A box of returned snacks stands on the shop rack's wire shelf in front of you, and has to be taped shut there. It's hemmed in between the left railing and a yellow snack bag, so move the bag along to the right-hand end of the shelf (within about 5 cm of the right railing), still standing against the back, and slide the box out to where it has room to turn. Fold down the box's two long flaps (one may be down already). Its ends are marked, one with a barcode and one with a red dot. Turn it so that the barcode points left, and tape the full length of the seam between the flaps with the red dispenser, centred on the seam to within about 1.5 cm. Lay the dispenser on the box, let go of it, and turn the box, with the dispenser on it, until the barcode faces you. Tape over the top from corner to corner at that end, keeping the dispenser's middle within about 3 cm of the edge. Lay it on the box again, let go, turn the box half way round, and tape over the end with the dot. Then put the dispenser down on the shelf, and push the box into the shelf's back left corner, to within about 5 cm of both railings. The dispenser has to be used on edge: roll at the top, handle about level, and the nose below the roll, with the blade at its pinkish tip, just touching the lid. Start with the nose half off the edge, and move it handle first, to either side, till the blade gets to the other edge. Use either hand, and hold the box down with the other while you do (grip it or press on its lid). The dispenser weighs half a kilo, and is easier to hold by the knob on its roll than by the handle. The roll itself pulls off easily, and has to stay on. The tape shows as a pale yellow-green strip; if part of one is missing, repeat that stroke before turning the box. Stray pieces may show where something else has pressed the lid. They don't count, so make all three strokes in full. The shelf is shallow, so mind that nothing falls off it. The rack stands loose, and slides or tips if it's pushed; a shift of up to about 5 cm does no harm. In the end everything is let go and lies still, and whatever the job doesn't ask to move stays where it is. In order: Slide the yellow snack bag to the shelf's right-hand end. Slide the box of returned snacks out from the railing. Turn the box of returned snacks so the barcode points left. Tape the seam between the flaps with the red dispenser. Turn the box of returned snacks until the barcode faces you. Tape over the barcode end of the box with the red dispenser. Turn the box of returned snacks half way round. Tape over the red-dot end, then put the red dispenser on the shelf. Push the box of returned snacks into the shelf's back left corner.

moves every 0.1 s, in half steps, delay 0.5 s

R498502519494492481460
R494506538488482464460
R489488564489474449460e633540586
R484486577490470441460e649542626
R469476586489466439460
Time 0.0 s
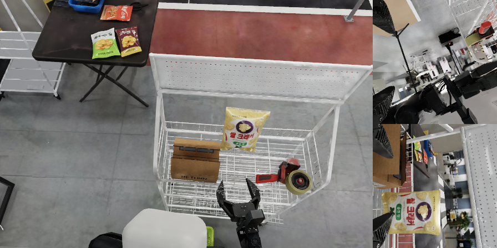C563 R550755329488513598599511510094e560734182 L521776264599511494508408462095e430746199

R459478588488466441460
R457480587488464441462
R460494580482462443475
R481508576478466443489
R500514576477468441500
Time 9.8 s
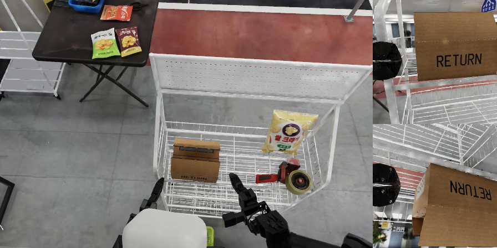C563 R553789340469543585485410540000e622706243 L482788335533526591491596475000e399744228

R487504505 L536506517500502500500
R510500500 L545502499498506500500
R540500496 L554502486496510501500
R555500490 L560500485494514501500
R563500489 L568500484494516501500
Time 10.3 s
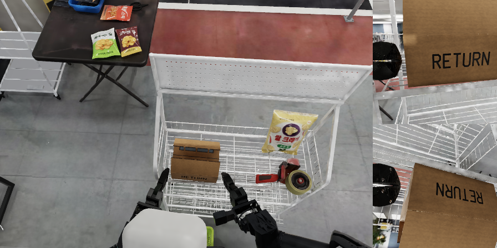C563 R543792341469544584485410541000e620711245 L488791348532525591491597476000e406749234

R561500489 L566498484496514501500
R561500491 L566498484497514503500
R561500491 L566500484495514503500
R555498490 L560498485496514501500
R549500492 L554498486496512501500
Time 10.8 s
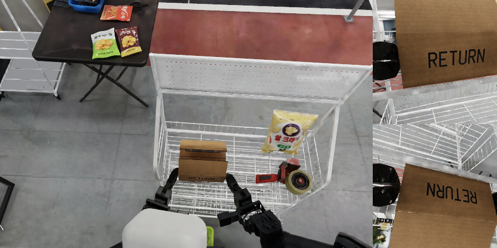C563 R553792339469544584485410541000e622707244 L500791346540529587488596473000e411751238

R544484497 L515486493498508500500
R547470502498498498500 L481470496
R533444532495490495500 L472452494502508500500
R518426557490482492500 L490438484502516500500
R514408577490478492500 L500430480502518500500
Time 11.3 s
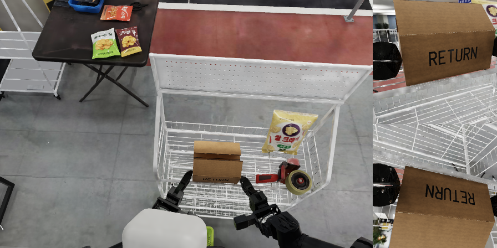C563 R567792337469544584485410541000e625697240 L514791343548534581483594471000e412751242

R516410576490478492500 L499428484503518497500
R512414577490478492500 L506432482503518497500
R508418576490478492500 L507436484502518500500
R488440568494484493500 L522452487502514500500
R477464556497492497500 L526470497502508500500
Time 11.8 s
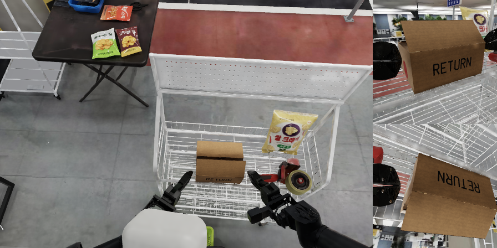C563 R573780343461553575476415547000e627687239 L512779339557534575480594473000e404748244

R467482538498492498500 L531482493502508500500
R483486526 L520488496
R486490521500498498500 L516494499
R483496518 L518498498500502498500
R479492519500496500500 L518498500
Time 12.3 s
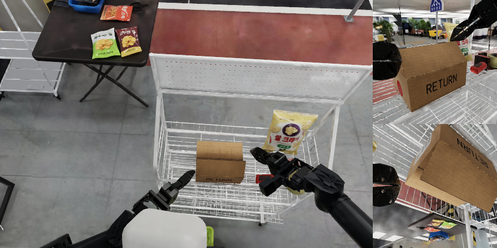C563 R571766359453562562462422550000e626688244 L516767335567532567478595477000e398743248

R487494515 L515500501
R489494515 L512498499500502500500
R488496513500498500500 L510500500
R488496513 L511500502
R491494514 L512500499
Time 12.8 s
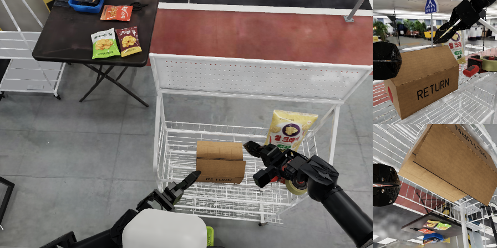C563 R566765363451564559460423550000e625694249 L521765334569531565478595478000e400745249

R494494509 L508500500
R499494506
R501494504
R501494504
R501496504
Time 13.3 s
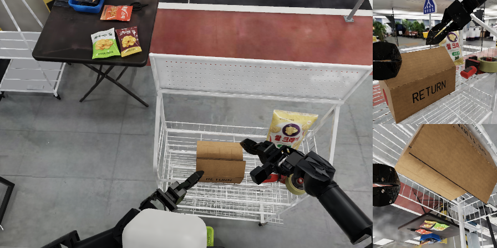C563 R563764366450564558459423549000e624696251 L524764333570531564478595479000e402746250

R499496504
R498496502
hold
hold
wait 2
R512512489500504500500 L501510522499500504500
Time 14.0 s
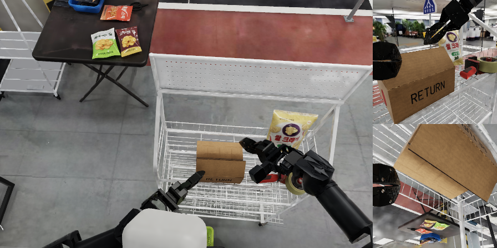C563 R563764366450564559459423549000e624696251 L524764334570531565478595479000e403746251

R524524479500510500500 L502520547495498507500
R530534467498512500500 L500524559492498510500
R523536462498512500500 L502526557490500510500
R523536464500512500500 L500530549488500513500
R519538463500512500500 L500534541487502515500
R521540463498512500500 L501532526490504512500
R516538462498512502500 L500528520492502510500
R515540464498512502500 L489502504497498505500
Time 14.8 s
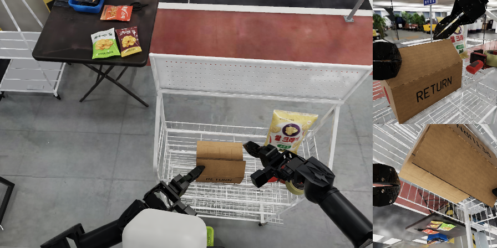C563 R569768362456563564463423551000e625693247 L525770343567540563471592473000e407746257

R511544463498512500500 L481472496503496497500
R505544464500512500500 L456482487509490492500
R501544465500510502500 L439498482514484487500
R497530474 L457512480507490492500
R498514488 L470524484505492495500
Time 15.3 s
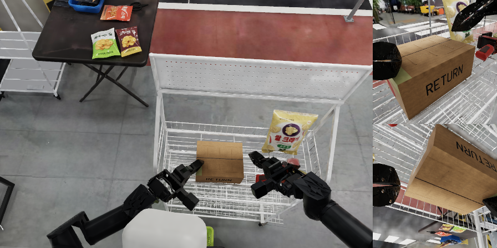C563 R574776355463562569470422554000e626689242 L524777349563551558462586466000e409745262

R497504497 L472524494510488492500
R498504498 L470540486507488492500
R498504498 L483526489503494495500
R499504496 L491522496502496498500
L494520499503496497500
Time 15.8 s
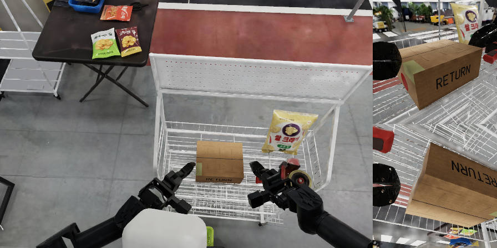C563 R575783349468562572474421556000e626690241 L514775347561540568472592471000e403745254

L495524497
L497520497502498498500
L499516496503496497500
L499518494
L499518494502498498500
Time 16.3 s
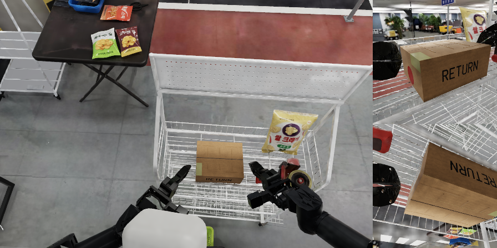C563 R575784349468562572474421556000e626690241 L510782345558534574478594473000e403747248

L498512498
L500510498
hold
hold
hold
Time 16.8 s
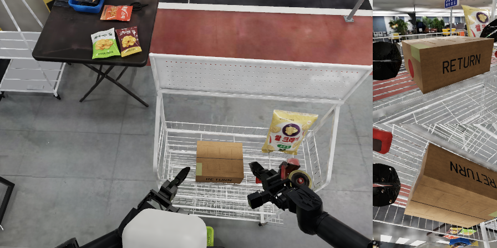C563 R575784349468562572474421556000e626690241 L510786345556531576481595475000e404748246

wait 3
R480518512500502500500 L522510508500498498500
R460534525 L544520515
R457526530498492502500 L545512492502502498500
R476508532500482502500 L534504468502506500500
R491496545502472500500 L530504449500510500500
R486498548500464502500 L537500433498514498500
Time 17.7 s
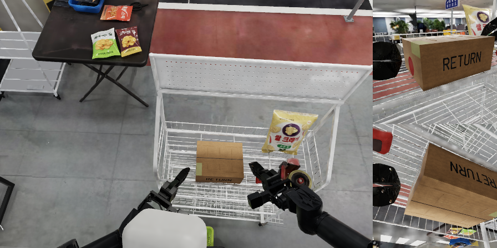C563 R575785350469562572474421556000e626692242 L511788345556531577482595475000e406748245

R478498550501462504500 L548500426498518498500
R474500542500464502500 L552498436500518498500
R500500500500500500500 L500500500500500500500
R500500500500500500500 L500500500500500500500
R484506493498488500500 L490498510
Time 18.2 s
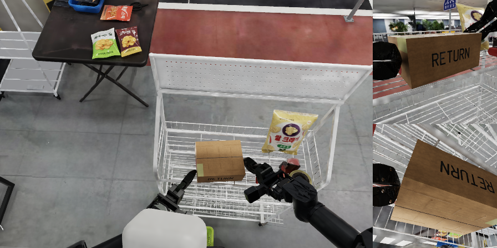C563 R568789358455562564464422551000e623701247 L518790339559530575481595476000e410750245

R493492514 L501502496
R497496503
R497496503
R497496503
R492496510500488500500 L512498487500508500500
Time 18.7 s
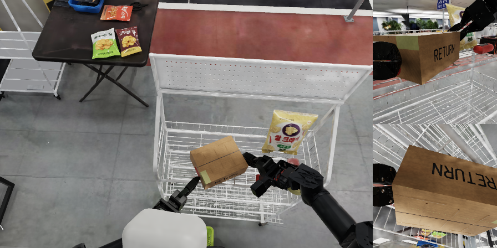C563 R567790362447563558457422546000e620706253 L521790335561531573480595476000e410750244

R489496517500476500500 L523498475500514500500
R486496521500472502500 L531494471500512500500
R488498519500472502500 L534494468500510500500
R492500512500482500500 L524494480
R491500508498486500500 L523494485
R489502506498482500500 L522494487500504500500
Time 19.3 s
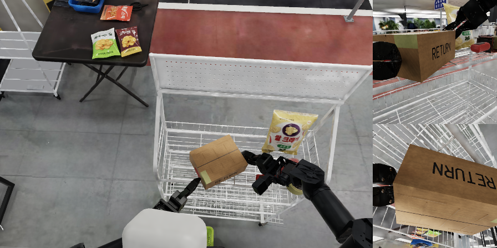C563 R566790364443563553453422542000e617708258 L522791333564531570479595477000e409750244

R486500509500482500500 L521494485
R491502506500488500500 L514494491502504498500
R501502504498494500500 L507494492
R506502507 L495496495
R510500510 L488498492
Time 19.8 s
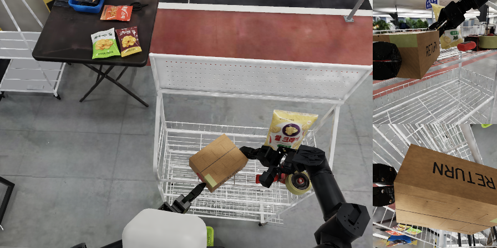C563 R564789367434562541446422531000e609711272 L528791327568532566477595478000e410750244

R513500512 L488498490
R510500510 L491498494
R503500505 L494498499
L497498503
L498498502
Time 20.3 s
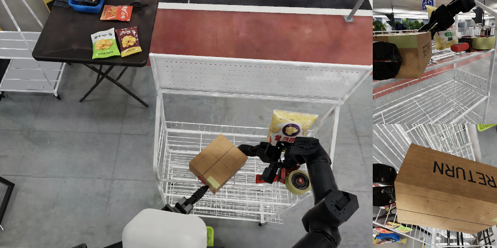C563 R564790369431562537445422528000e603710281 L529790325570531565478595479000e409750243

L498498502
L498498502
hold
hold
R514492489503512503500 L479498525500490500500
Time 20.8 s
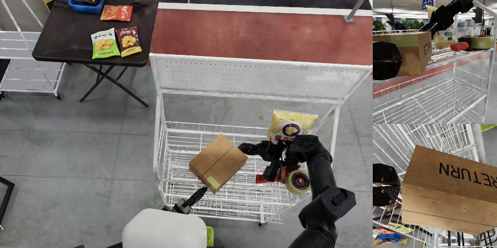C563 R565790370431562537445422529000e604709279 L528790324569531565478595479000e408750242

R526484476505522505500 L459498548500482502500
R529488463503522505500 L455498550500480500500
R511484465506520507500 L457500548500480500500
R517482466506522507500 L454502551500478500500
R519486463503520505500 L455502550500480500500
R515484466504520507500 L455504550498480500500
R517482466506522507500 L452504553498480500500
R519486465505520505500 L457502548500480500500
R498492453503524505500 L464502553500482500500
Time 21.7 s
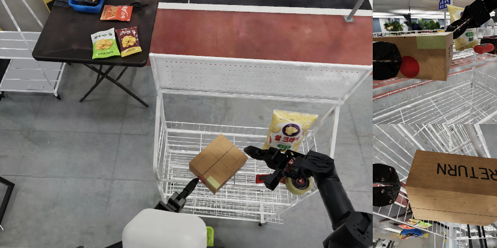C563 R573785364439557555456418536000e617707260 L516790337557531577481595476000e409750242

R484500444503532505500 L474502559500484500500
R453518434501524504500 L489502553500490500500
R435528436499518504500 L510502537
R445520452499514504500 L515502523
R447520454498514502500 L516500525
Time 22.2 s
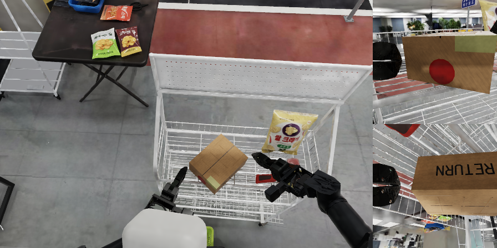C563 R580780358451550571469414540000e624698245 L506790349543531585486595473000e413751242

R447520454500518502500 L516502527
R445520452498514502500 L514500526
R445520454498514502500 L514502526
R448520456500518502500 L516502527
R448522456499514504500 L515500523
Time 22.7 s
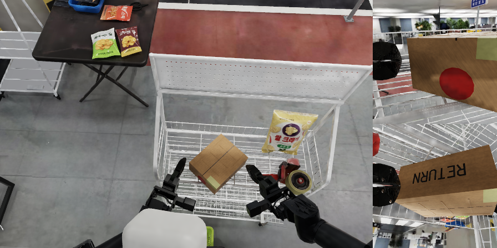C563 R571785346465549580479413544000e626694239 L506790359539531587487595472000e418753247

R464512485500506502500 L519502494
R481504514 L525504466
R503500526500496500500 L528506439498504500500
R525498531500492500500 L522502430498506500500e483500477
R531494538502488500500 L527504423498514500500e468496482
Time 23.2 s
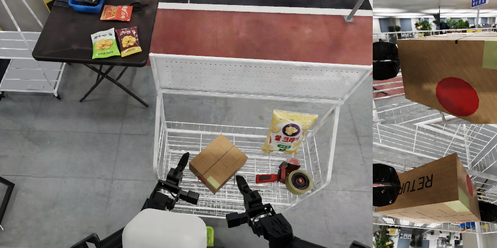C563 R558790335477549584487413547000e624703238 L510790365539530587487595473000e422753250

R530494543504486499500 L531504424498520498500
R526496548504480499500 L532504428498524498500
R526496554502478500500 L534504427498526500500
R522498555502472498500 L535504433500522500500
R514498554503466497500 L540502436500520500500
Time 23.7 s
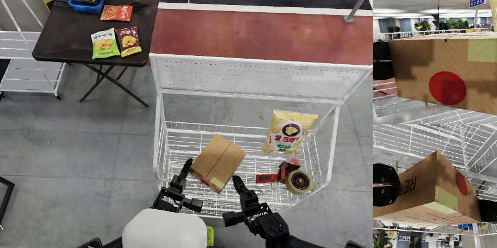C563 R559791339472549583485413547000e623706239 L514790353542531586486595473000e420753247

R506500550502464500500 L545502443498518500500
R500502547502464500500 L546500449498516498500
R493502544502462500500 L552500458500514498500
R490504541500464500500 L554498464500514498500
R495502526500480500500 L538496478500510500500
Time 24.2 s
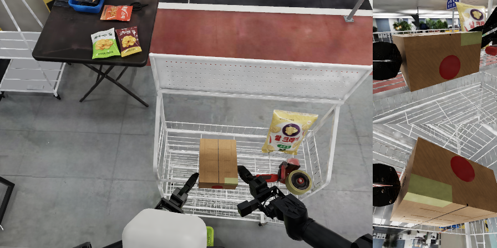C563 R562791351453549574474413541000e622705244 L521790337557531576481595476000e413751245

R490504521498484498500 L530498487500506500500
R486506519497478497500 L532500489500506500500
R483502524498478498500 L534500489500508500500
R491504514498486498500 L525498493500506500500
R499506513498492498500 L513498493
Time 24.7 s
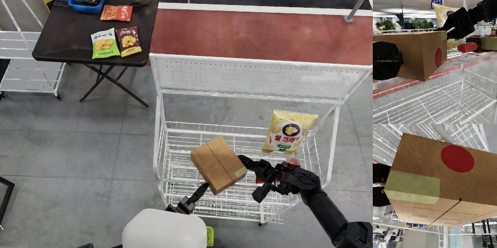C563 R560791361434548557463412531000e615713257 L531790328565531569479595477000e414752245

R500504510498492498500 L508500488500504500500
R503502514498494498500 L503500487
R508500517500496498500 L501502487
R508502517500496498500 L501502487
R507502515500496498500 L501502487500502500500
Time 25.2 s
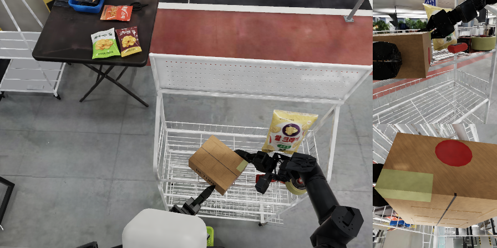C563 R558792365427550546457414526000e608715270 L537790326568531567478595479000e416752246

R506500509 L501500494
R505500503
hold
hold
R516496486498508498500 L479500519500494500500
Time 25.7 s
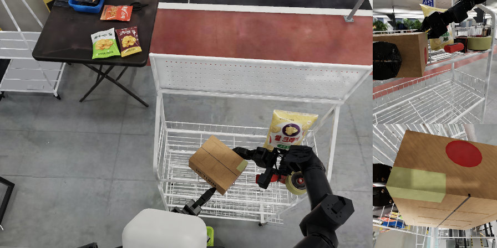C563 R558792368425552541455414525000e603715277 L537790323569531566477595479000e416752245

R530490475495516497500 L455500540500488500500
R533488464495518497500 L442500553500482500500
R507490476500508500500 L462500535500488500500
R507492476500508498500 L466500532500490500500
R519488475497516497500 L454500543498486500500
R532486467497518497500 L442498555500482500500
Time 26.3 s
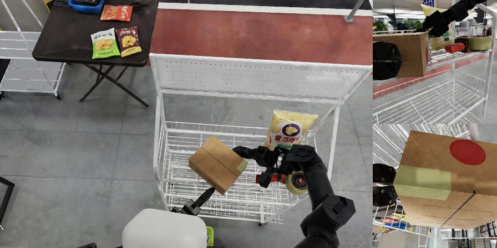C563 R563792367429554546455416530000e606714274 L533790326566531568478595478000e415752245

R509492476498508498500 L464498534500488498500
R509492476498508498500 L464500532500488500500
R521486475498516498500 L453502541498484500500
R531488465495518495500 L442502553500482500500
R509492476498508498500 L462504535500490500500
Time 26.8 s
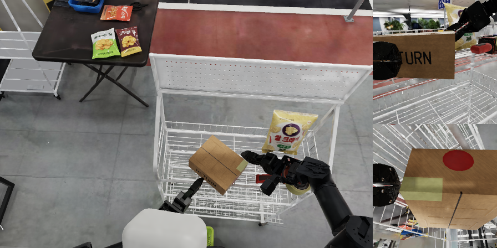C563 R570789361438557554458418537000e617709258 L522790337557531576481595475000e413751245

R507492476498510498500 L462504535500488500500
R518488472497518497500 L455502546500484500500
R523488462497518497500 L448500554500482500500
R486498452498524500500 L477498554500490500500
R461510441498534500500 L504498556
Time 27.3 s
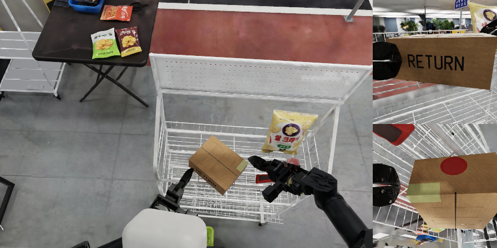C563 R575787355445560559460420544000e623700247 L512790346549531582485595473000e413751245

R450512449497518503500 L510498537
R447510454497516503500 L511500532
R460508457500530500500 L520504537
R449510454498518502500 L517498533
R448508466498514502500 L519498523
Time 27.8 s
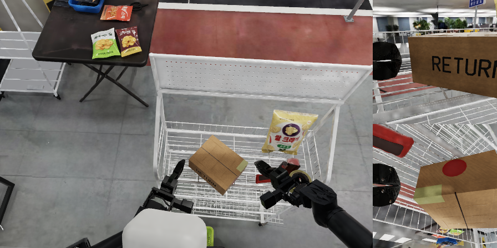C563 R579785347464561570470421554000e626690241 L505790358541531586487595472000e415751248

R455504479500522500500 L528504517
R460506494499508504500 L527500484
R488500523501492504500 L516500452498504500500
R525496550502488498500 L516506429498512500500
R523494552502488498500 L516506429498516500500
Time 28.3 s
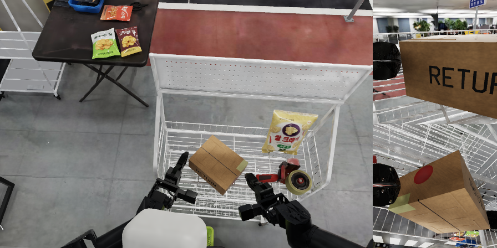C563 R570787338477562575480421558000e626691239 L509790365541531586487595472000e419752253

R516494537502492500500 L512506452498510500500
R511496532502494500500 L509502463500510500500
R505498532502492500500 L509502463500512500500
R505496534502492500500 L508504461498512500500
R506496527502492500500 L509502467498510500500
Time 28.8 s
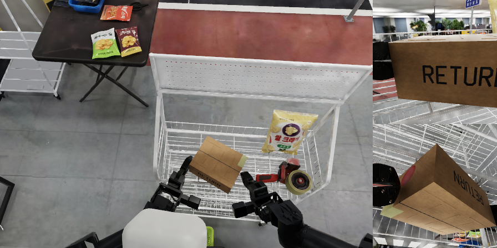C563 R567788343474562574480422559000e625696240 L513789356546531584485595473000e418752251

R505494522 L507502476500508500500
R507496515 L501502484
R508496510500498502500 L494502489498504498500
R512496510 L490502492
R519496510 L487500495
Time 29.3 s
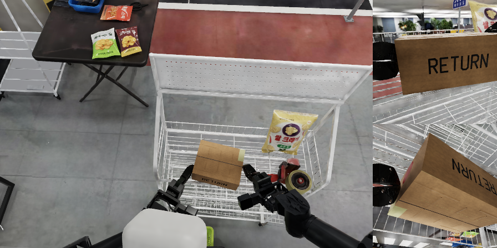C563 R569789349469562572475422557000e625697241 L515789348552531579483595474000e412751248

R519496510502498500500 L487500495500502500500
R512496508 L491500496
R508496507 L494500501
R501496504
R501496504
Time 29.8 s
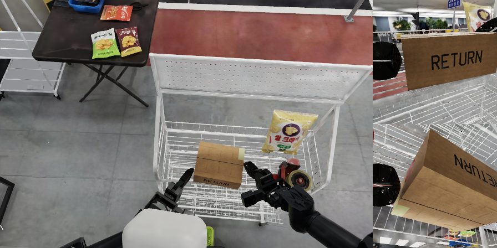C563 R571788351467562571475422557000e625697242 L514790345555531578482595474000e409749247

R501496504
R501496504
hold
hold
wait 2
R503484505498518511540 L489492498487498488500
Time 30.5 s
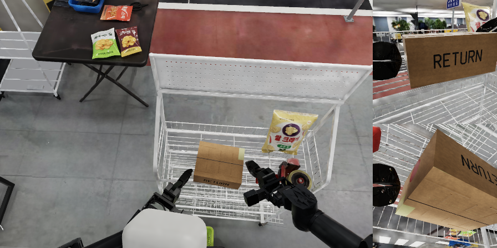C563 R573788352467562571475421556000e625697242 L512790344556531577482595474000e407749246

R507470513496536521540 L480486494472494475500
R509470506492548530540 L476476493467492468500
R516476501489556535525 L483472485464492467500
R525488493489558535514 L486472484462494467500
R528496488489560537506 L492472483462494465500
R530506486490560539500 L492472483462492465500
R529506490493560536500 L496472480462494463500
R530504496495562536500 L498470482463494463500
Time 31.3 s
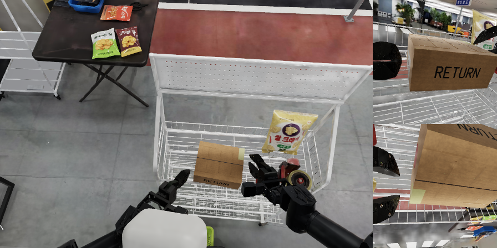C563 R577783355481560578513423563043e625696242 L509786342559537572504588452000e403747243

R529502502498562537500 L497470484464494465500
R533496509499562535500 L498472482462494465500
R531496510499564535500 L497472484462492465500
R531494510499566535500 L497472484462494463500
R532496507497566535500 L494472483462494463500
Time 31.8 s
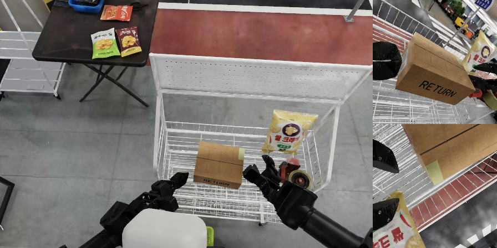C563 R586783352505563577569442543049e624700242 L508780337568540561532559426000e402747237

R531500504497566533500 L491476488467494470500
R529500500494566532500 L495476487472496473500
R521506492491564533500 L496486493485498487500
R518506488490566531500 L498494498
R510510478488566531500
